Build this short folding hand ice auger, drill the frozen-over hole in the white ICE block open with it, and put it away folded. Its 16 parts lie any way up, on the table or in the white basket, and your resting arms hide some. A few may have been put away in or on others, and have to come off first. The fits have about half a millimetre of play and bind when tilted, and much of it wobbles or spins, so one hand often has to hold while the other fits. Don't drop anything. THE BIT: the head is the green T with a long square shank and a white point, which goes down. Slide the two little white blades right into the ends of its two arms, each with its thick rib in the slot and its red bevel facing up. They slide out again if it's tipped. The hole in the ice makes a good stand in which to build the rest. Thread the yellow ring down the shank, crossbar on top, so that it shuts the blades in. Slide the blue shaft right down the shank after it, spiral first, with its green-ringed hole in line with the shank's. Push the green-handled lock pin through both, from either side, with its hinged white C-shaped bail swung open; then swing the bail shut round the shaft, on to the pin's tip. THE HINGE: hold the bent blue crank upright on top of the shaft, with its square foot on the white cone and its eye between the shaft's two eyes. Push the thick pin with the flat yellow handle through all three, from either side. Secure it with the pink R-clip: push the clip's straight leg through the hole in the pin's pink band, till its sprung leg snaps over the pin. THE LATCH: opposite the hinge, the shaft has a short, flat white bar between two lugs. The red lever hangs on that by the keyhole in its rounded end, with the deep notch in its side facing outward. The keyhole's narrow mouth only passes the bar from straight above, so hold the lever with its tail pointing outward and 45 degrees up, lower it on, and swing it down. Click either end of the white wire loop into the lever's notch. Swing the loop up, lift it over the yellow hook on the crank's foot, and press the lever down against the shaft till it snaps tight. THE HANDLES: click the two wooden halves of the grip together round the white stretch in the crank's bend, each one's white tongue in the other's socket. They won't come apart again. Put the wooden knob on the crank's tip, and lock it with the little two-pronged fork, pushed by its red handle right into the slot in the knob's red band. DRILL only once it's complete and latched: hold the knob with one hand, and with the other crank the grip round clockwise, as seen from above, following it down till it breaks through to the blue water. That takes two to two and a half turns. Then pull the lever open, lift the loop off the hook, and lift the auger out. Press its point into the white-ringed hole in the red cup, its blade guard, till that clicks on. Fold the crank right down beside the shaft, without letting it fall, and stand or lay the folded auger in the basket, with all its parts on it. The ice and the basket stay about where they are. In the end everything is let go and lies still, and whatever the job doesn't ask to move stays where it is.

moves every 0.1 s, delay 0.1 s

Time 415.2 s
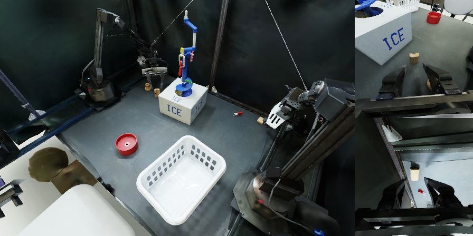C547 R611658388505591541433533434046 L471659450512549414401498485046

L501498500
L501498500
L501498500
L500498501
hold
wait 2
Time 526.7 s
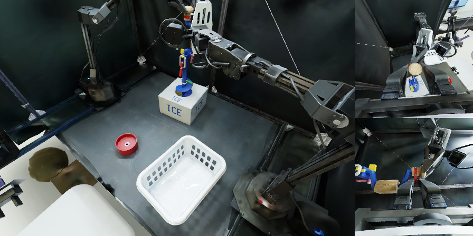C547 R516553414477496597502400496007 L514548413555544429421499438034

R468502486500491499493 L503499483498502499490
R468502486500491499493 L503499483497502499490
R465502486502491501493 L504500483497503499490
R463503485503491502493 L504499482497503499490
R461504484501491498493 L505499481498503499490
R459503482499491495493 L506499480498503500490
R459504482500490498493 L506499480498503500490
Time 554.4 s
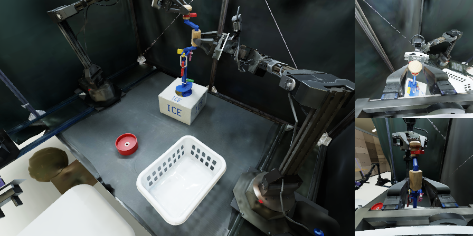C547 R518570416408479533534499594035 L513550419594530482483496402035

R499500499
R499500499
R499500499
R499501500
R497501494
R495500489 L501500500
R492501485
R491501484 L502501499
R489501485 L502502500
R488501487 L502502500
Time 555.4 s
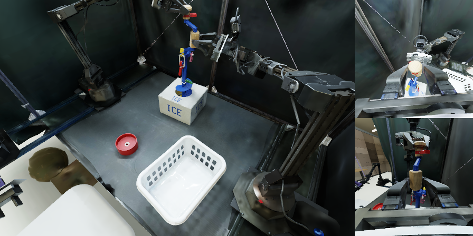C547 R516570412408479533534500594035 L513550419594530482483496402035

R487502490 L502501499
R484502490 L502502499
R482502490 L503503499
R482502492 L503502499
R483502495 L502503499
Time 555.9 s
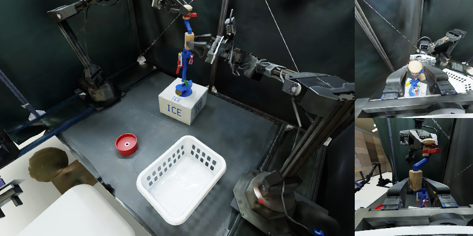C547 R511571409408479533534500594035 L513550419594530482483496402034

R485503497 L502502498
R486503500 L501502498
R486503501 L501502498
R486503503 L500502498
R486502506 L500502499
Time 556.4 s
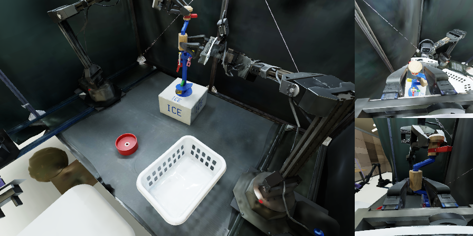C547 R505571408408479533534500594035 L514550418594530482483496402034

R487502507 L500502499
R488502508 L500502498
R489502510 L499502497
R490502511 L499502497
R492502512 L499502497
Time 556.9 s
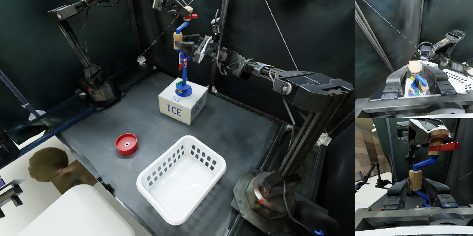C547 R501571412408479533534500594035 L514551418594530483483496402034

R494503513 L498501498
R496503514 L498501498
R497503515 L498501498
R499503514 L498501498
R501502513 L498501498
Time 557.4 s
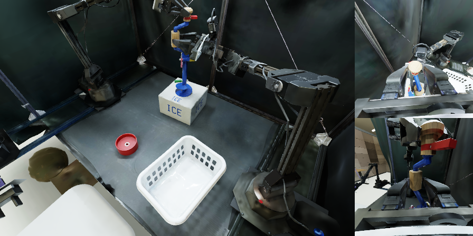C547 R498572417408479533534499594035 L514551418594530483483496402034

R502503511 L499501499
R503503511
R504503511 L499501499
R505503511
R505503510
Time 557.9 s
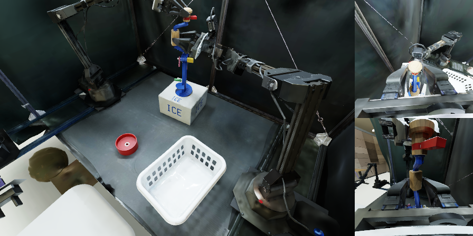C547 R498572420408479532533499594035 L513551418594530483483497402034

R504503507
R504503505
R504502505
R503502504
R503503504
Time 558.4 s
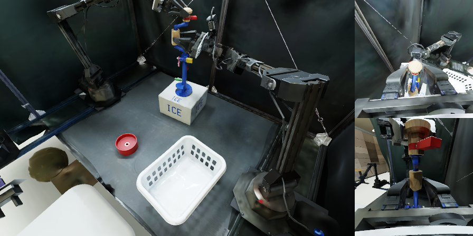C547 R499572422408479532533499595035 L513552418594530483483497402034

R504502503
R503502503
R502502502
R502502502
R502502502
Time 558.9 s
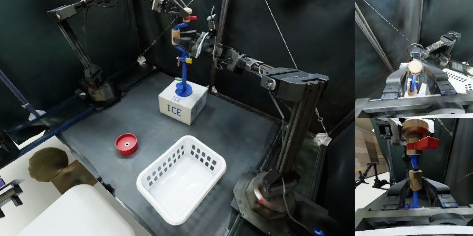C547 R499572422408479532533499594035 L513552418594530483483497402034

R501502501
hold
hold
R501502501
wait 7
R503500505 L500500501
R506501509 L500501501
R510502512
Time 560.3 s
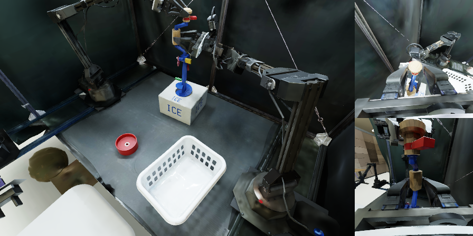C547 R499572423408479532533499594035 L513552417594530482483497402034

R510502511
R510501510 L499501502
R511501509
R512502508
R513501507 L500501501
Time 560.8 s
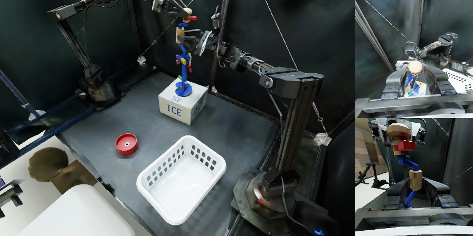C547 R503572427408479532533500595035 L513552418594530483483496402034

R515501506 L500501501
R516501505 L500501502
R517501504 L500501502
R516502502 L500501503
R516502501 L499502503
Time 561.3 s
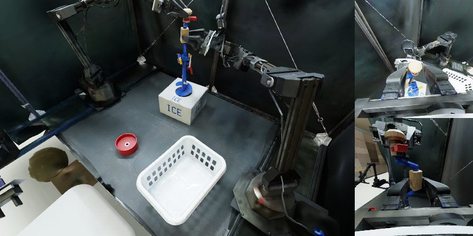C547 R508573429407479531532500595035 L513552418594530482483496402034

R517502499 L499501503
R517501496 L500502503
R517502495 L500501504
R515501493 L501502505
R514502491 L501502505
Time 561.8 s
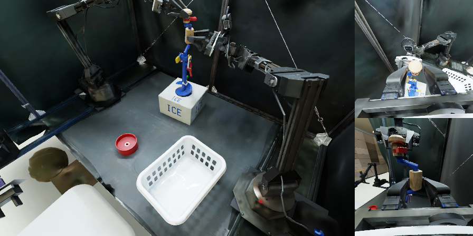C547 R513573428408479532532500595035 L513553418594529482482496402034

R512501489 L501502505
R510501487 L500502505
R508501486 L501501506
R506501485 L501502507
R504501484 L501501505
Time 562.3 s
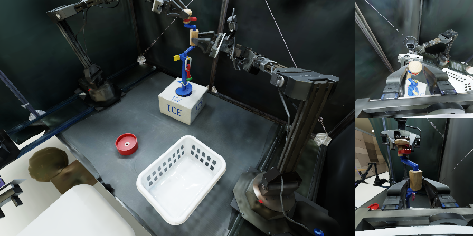C547 R517573424408479533534500594035 L513553418594529481482496402034

R502501483 L501501506
R499500481 L501501505
R497500481 L501502505
R494501480 L501501506
R492500480 L501501506
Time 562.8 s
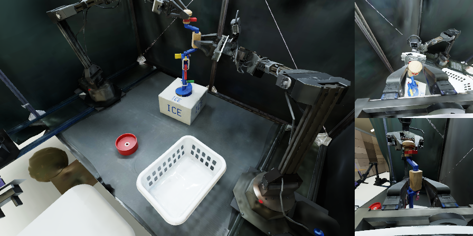C547 R519574419408479534535500594035 L513553418594529481481495402034

R490500480 L501501505
R488500480 L502503504
R485500480 L502502503
R484500480 L501501503
R481500481501497500490 L501501502
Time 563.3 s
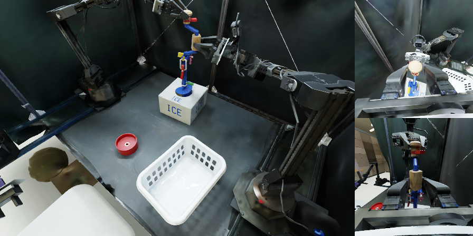C547 R518574414409479536536500593035 L513553418594530481482496402034

R479500481501497500490 L501502502
R477500482501496500490 L501501501
R476501482501496500490 L502501499
R474501483501496500490 L501502498
R473501484501496499490 L501501496
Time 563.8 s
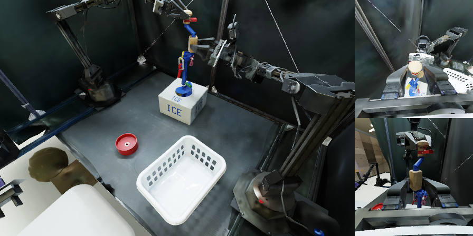C547 R515574411409479536537501593035 L514554419594530482483497402034

R474501487501496499490 L501502495
R475501489501496500490 L501501494
R477502492501497500490 L500502493
R478502495 L500502493
R478501497501497499490 L500501493
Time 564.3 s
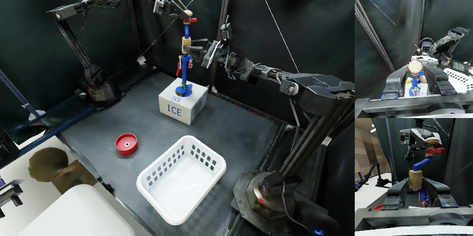C547 R509575409409479535535501593035 L514554420594530483484496401034

R478501499501497499490 L500501493
R481501501 L499501492
R482502503 L499501491
R484501505 L499501491
R485501506 L499502492
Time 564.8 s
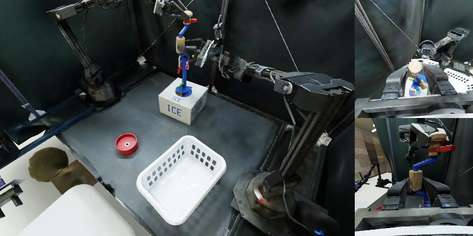C547 R503575411408479533534501594035 L514555420594530484484497401034

R488501508 L499502492
R490501509 L498501492
R493502511 L498502491
R494502512 L498501491
R496502513 L497501492
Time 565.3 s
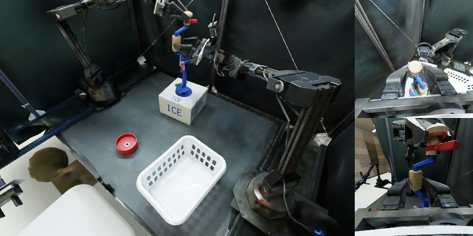C547 R499575415408479532533501594035 L514555419594530484484497401034

R498501513 L497502491
R499502509 L498501492
R502502509 L498501492
R503501509 L498501492
R503501509 L498501493
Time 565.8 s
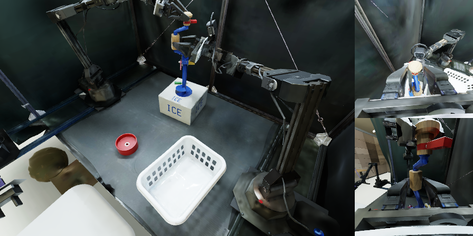C547 R498576420408479532532501595035 L514555419594530484484497401034

R504501509 L498501495
R506501509 L499501497
R506501508 L499500498
R506501507
R504501505
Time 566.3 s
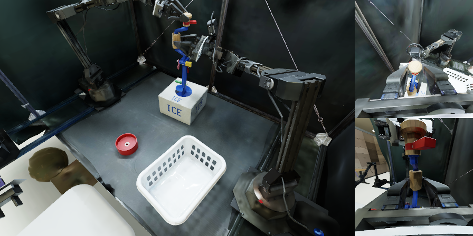C547 R499576423407479532532500595035 L513555418594530483483497402034

R503500503
R503500502
R502500501
R502500501
R502500501
R502500501
R502500501
R502500501
R502500501
R502500501
R502500501
R505501505
R508501509 L499500500
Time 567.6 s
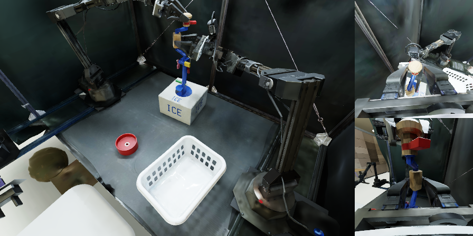C547 R500576424407479532532500595035 L513555418594530482483496402034

R511502510
R512501511 L500501500
R514501509 L500501501
R514501509
R515502508 L500501502
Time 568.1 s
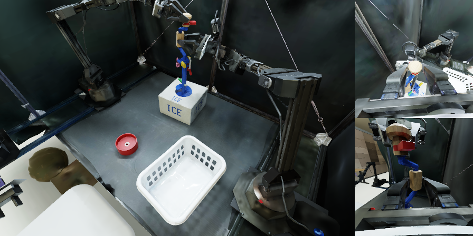C547 R504576427407479531532500595035 L513556418594530482483496402034

R515501507 L500501502
R517501505 L501501502
R517501504 L501502503
R518502503 L500501503
R517502501 L501502503
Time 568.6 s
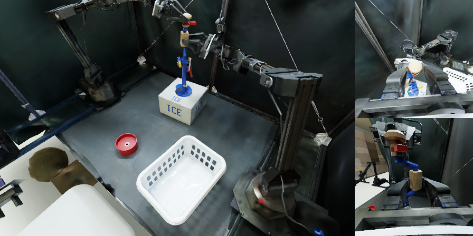C547 R508576428407479531532500595035 L513556418594530482482496402034

R517501498 L501502503
R517501496 L501502503
R517502495 L501501504
R516501493 L501501505
R514501491 L501502505
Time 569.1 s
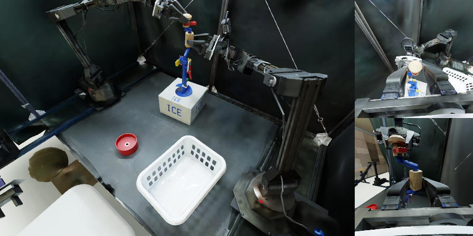C547 R513577427407479531532500595035 L513556418594529482482496402034

R512501489 L501502506
R510501487 L501502506
R508500485 L501502506
R505501484 L501501506
R504501484 L501501506
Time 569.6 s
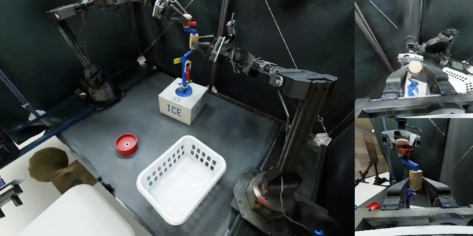C547 R517577424408479533533500594035 L513557418594529481481496402034

R501501482 L501501506
R499500482 L502502506
R497501481 L502502506
R494501481 L502501506
R492500480 L502502506
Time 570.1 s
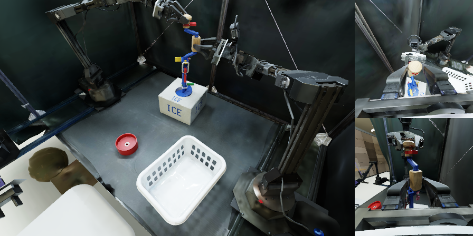C547 R519577419408479534534500594035 L513557418594530481481495402034

R490500480 L502502506
R487500480 L502502505
R485500480 L502502504
R483501481 L501501503
R481500480 L501501502
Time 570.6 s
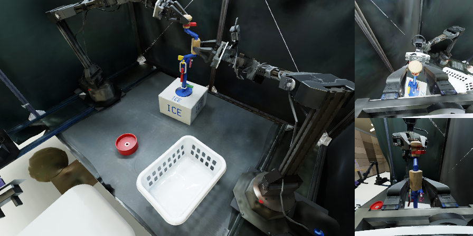C547 R518578414409479535536500593035 L513557418594530481482496402034

R479500481501497500490 L501501500
R477501481501497500490
R476498483502497500490 L501499498
R477494484502497501490 L500495494
R478494487502497501490 L500495493
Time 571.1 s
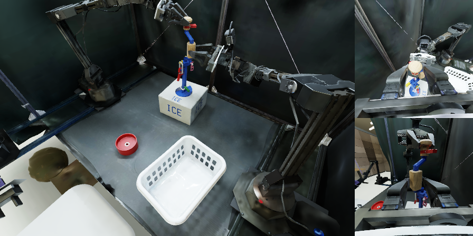C547 R513580410409481536536501593035 L514559420593531483483497401034

R477495488502497501490 L499494493
R478495490502497501490 L499495492
R478495491502497501490 L500496491
R478495493502497500490 L499495491499502498490
R478496496502497500490 L499495492
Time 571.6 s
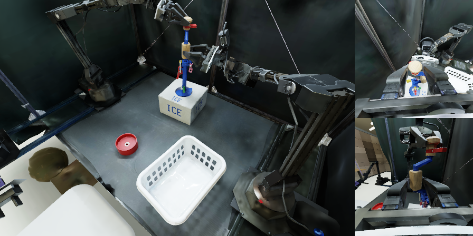C547 R508580409409480535536501593035 L514559420594531483484496401034

R480495499502497501490 L499496492
R481496501502497501490 L499497492
R483496503502498501490 L499497491
R484496504 L498497491
R486497506 L498497491
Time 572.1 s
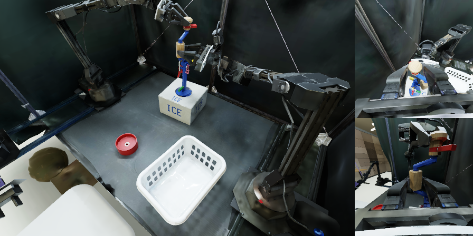C547 R503580411408480534534501594035 L514559420594531484484497401034

R488497507 L498497490
R490497509 L497498491
R493497511 L497498491
R495498512 L498498494
R497498513 L497498495
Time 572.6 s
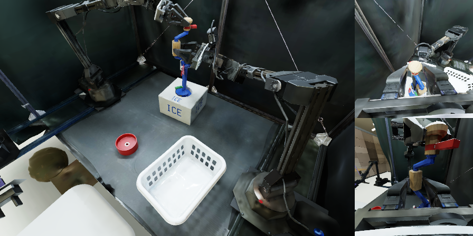C547 R499580416408479533533500594035 L514559419594530483483496402034

R500498513 L497499496
R502498514 L497499496
R502499509 L498500497
R503498508 L498500498
R504499509 L498499498
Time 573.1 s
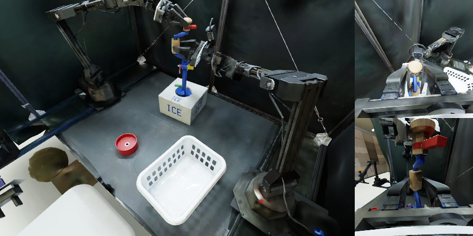C547 R499580420408479532533500594035 L514559418594530482483496402034

R505499509 L499499498
R506499509 L498500498
R507499508 L499500499
R507498508
R507499507
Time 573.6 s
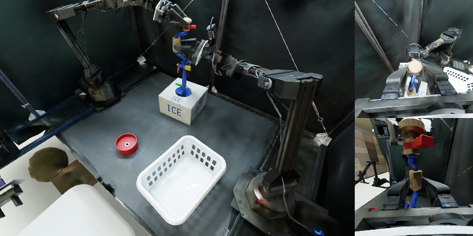C547 R500580424408479532533500595035 L513559418594530482483496402034

R505499505
R504499503
R502498501
R502500501
R502500501
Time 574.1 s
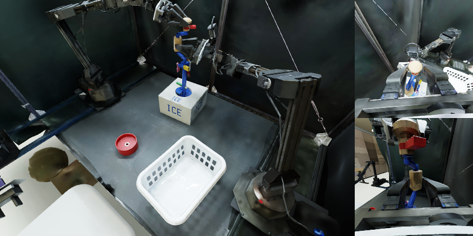C547 R501580425408479532533500594035 L513559418594530482482496402034

R502500501
R502500501
R502500501
R502500501
R502500501
R502500501
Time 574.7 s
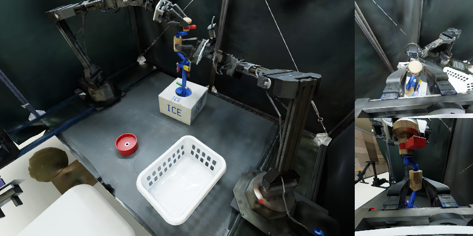C547 R501580425408479532533500594035 L513559418594530482482496402034

R502500501
R507500506 L499500500
R511500510 L499501501
R516499511 L500501502
R519500510 L501500502
